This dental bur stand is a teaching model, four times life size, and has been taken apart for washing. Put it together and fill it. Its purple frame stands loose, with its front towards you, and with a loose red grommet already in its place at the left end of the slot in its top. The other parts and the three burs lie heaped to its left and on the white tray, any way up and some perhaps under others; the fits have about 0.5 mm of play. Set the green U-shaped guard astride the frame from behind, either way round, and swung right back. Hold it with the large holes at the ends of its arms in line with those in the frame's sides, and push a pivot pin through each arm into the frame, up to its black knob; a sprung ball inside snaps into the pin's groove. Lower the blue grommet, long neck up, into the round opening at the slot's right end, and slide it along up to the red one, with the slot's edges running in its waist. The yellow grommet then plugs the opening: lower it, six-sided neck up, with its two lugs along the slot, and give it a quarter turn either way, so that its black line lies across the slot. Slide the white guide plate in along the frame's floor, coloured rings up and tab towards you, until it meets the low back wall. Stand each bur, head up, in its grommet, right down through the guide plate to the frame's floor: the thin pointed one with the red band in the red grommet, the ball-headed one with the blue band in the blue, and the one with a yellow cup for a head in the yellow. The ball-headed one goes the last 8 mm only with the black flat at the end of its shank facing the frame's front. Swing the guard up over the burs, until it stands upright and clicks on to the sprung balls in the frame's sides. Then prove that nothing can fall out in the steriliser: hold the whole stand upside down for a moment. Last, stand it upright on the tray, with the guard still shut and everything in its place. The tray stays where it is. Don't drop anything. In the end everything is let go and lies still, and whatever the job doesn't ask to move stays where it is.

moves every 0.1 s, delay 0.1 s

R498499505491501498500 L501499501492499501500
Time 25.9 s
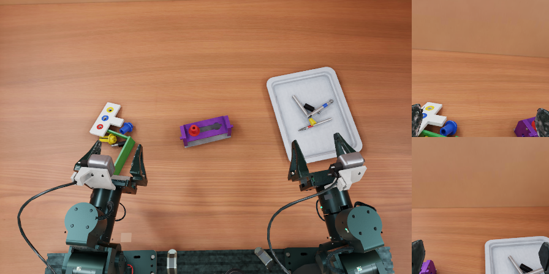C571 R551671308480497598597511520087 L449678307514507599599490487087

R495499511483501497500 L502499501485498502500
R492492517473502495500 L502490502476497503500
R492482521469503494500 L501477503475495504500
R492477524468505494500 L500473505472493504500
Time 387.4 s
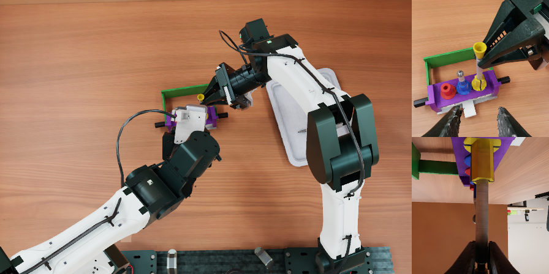C571 R491693337417551476527499404008 L490681319514558581599499484027

R503515500
R503517500
R503514500
R503513500
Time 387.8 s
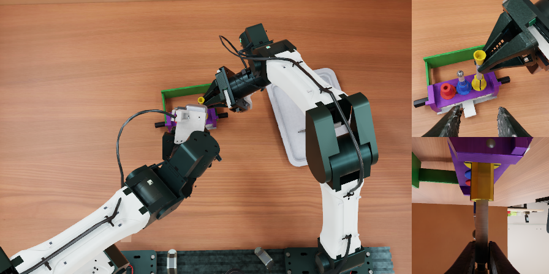C571 R491697337417551477527500404008 L490681319514558581599499484027

R503511500
R503512500
R503510500
R503510500
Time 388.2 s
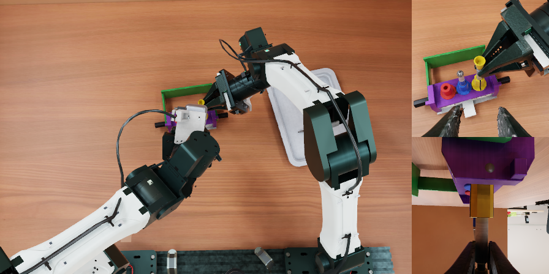C571 R491700337417551477527500404008 L490681319514558581599499484027

R503511501
R503512501
R503509501
R503505500
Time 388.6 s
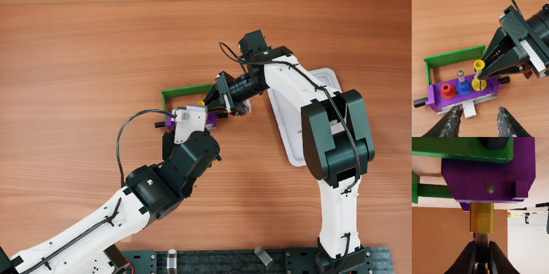C571 R491703337417551477527499404008 L490681319514558581599499484027

R503503500
R503502500
R503502500
R503502500
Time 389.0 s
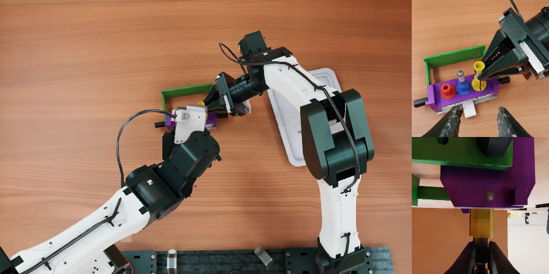C571 R491703337417551477527499404008 L490681319514558581599499484027

R503502500
hold
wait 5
R500499500500500500519 L496507503495505506500
R500499500500500500519 L492513507491510512500
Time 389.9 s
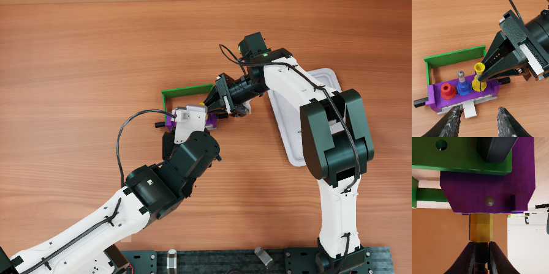C571 R491704337417550476527499404010 L490681319514558580599499484027

R500499500500500500514 L489521511485520519500
R500498501 L491522514481528521500
R504496502 L493519513479537518500
R508493504 L495517511478542514500
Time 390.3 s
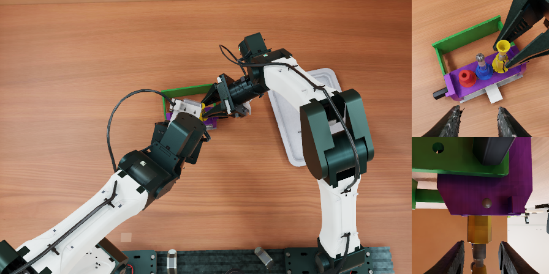C571 R491704336417551476527498404025 L481691322510578562593515466027

R511491506 L495512508480548506500
R513488510504499501500 L495508506481551498500
R518481514506499502500 L494498505487552488500
R523476517508498503500 L494490507492553479500
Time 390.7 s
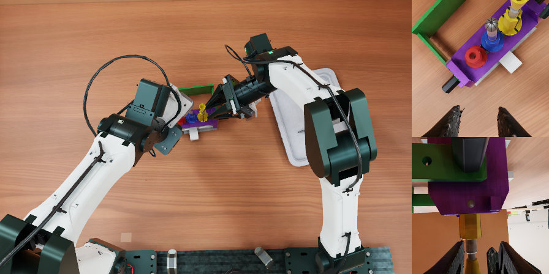C571 R496703335418551474525492404025 L473697323521591535575508434027

R523484515516493501500 L493477510503549470500
R519492512526488500500 L492468515512545463500
R519501506535480497500 L493462517519535463500
R523502502541474494500 L493460520524527465500
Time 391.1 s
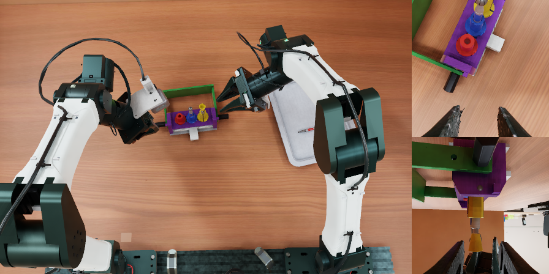C571 R503700338419554475530502405025 L464695324553584513544486411027

R528500502545470493500 L497463518523519471500
R531497502547467492500 L497468517521514477500
R533495501547464491500 L502477513515509484500
R533495500546461490500 L504483510510506489500
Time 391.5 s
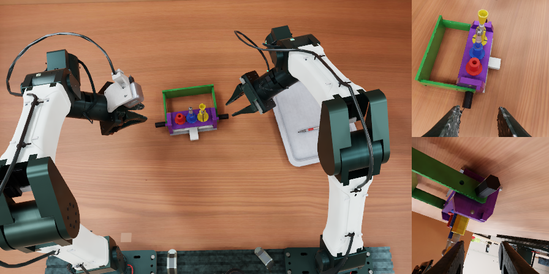C571 R511704337430568477555530422025 L460687328574566516526494403027

R533496499544459489500 L504488507506503492500
R534497500542457489500 L503490507504502494500
R534497501539455488500 L502492506502501494500
R534497502537454487500 L501493506502500495500
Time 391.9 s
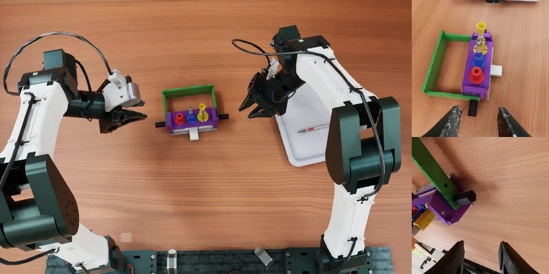C571 R520706336445581482581546463025 L460685329577561516521499402027

R534497501535453486500 L501495505501500496500
R535496501533452485500 L501496503
R535496501530450485500 L501498502
R536496503528449484500
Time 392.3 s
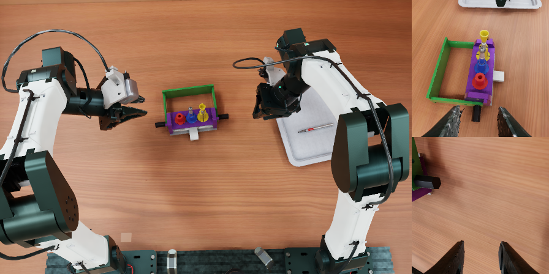C571 R529708334463592485591539514025 L461683330579558517521500402027

R536496503525448483500
R536496504522448483500
R535495504519448482500
R535495503517447482500
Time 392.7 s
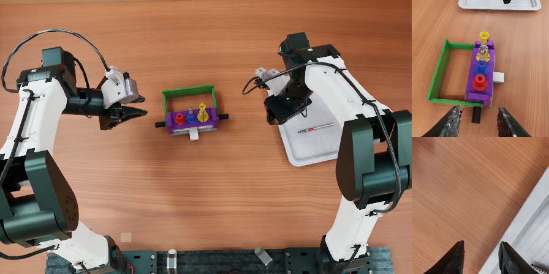C571 R539711332482598491576520561025 L461683330580558517521500402027

R535495503514447481500
R535494503511446480500
R534494503508447479500
R534494502505447479500
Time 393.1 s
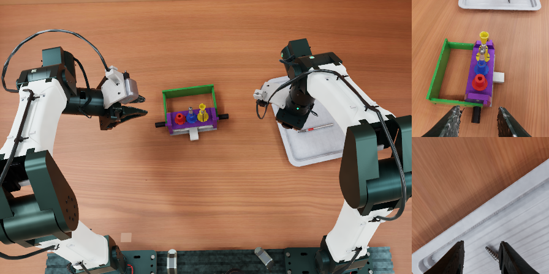C571 R549713331502600497539502592025 L461683330580558517521500402027

R531493503503452480500
R527492503502457482500
R522490504501466485500
R517489504501473488500
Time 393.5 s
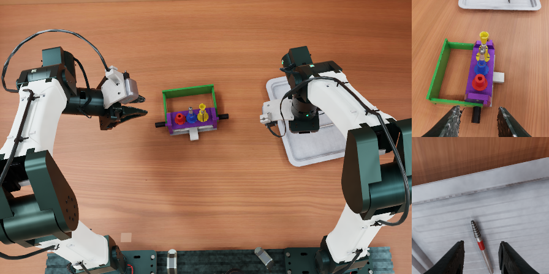C571 R557715331519598501496500600026 L461683330580558517521500402027

R511489506502482492500
R506488506503488495500
R504488506504493498500
R502489506504495499500
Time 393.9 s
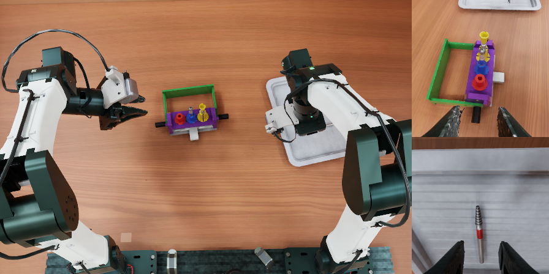C571 R560715330525597503480502598026 L461683330580558517521500402027

R502489505504496499500
R502489505504497499500
R501491504503498499500
R501495503
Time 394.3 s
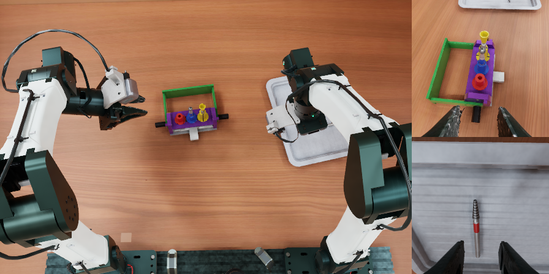C571 R561713331526596506477500597026 L461683330580558517521500402027

R500498502
R500499502
hold
hold
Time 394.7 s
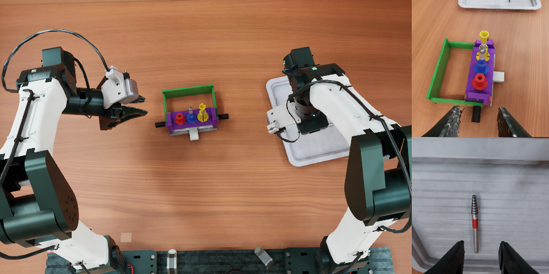C571 R561712332526596507476500597026 L461683330580558517521500402027

hold
hold
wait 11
R504506497
R508512494500499501500
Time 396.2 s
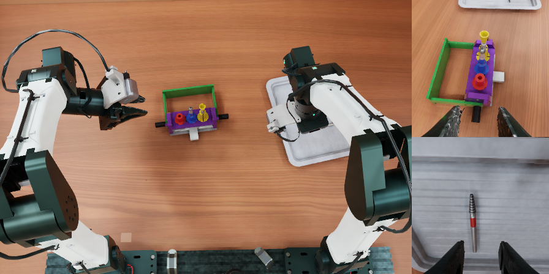C571 R561712332526596508476499597026 L461683330580558517521500402027

R510518491
R510521484496498500500
R505515486496498500500
R504514488496498500500
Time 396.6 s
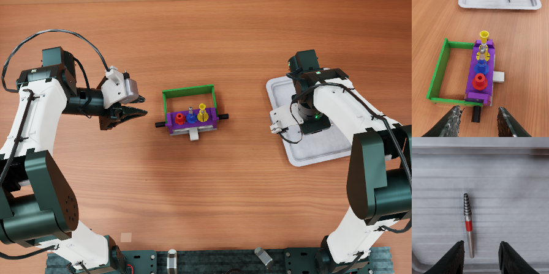C571 R563715333526596510477496597026 L461683330580558517521500402027

R504515490496499500500
R504517489496499500500
R503516488495499500500
R503518487494499500500
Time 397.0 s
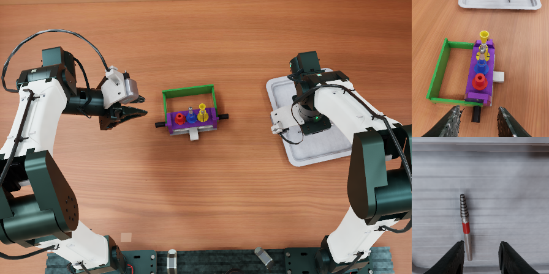C571 R564717334525596512476494597026 L461683330580558517521500402027

R504520487494499500500
R504523487494499500500
R504523485493499500500
R503521484493499500500
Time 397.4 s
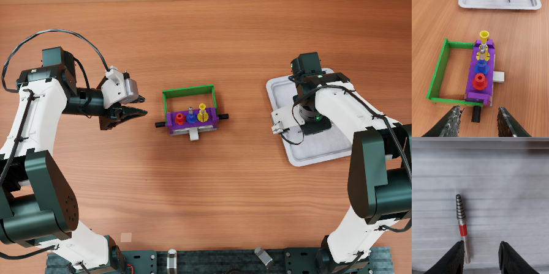C571 R564718334525596513476493597026 L461683330580558517521500402027

R502518485493499500500
R501516486493499500500
R501516486493499500500
R501515486494499500500
